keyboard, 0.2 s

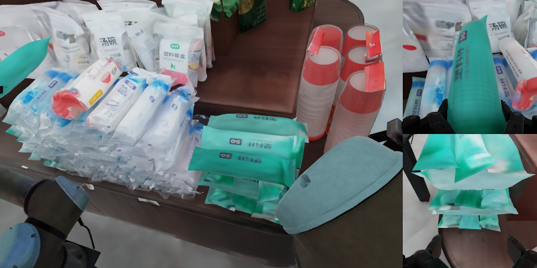R 290 688 404, -64 74 23, 35 1 94, 88. L -668 432 602, 30 71 64, 91 0 -42, 67. Camera 965, -13 77 63, 99 17 0

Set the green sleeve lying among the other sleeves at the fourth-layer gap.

L> d8 x40
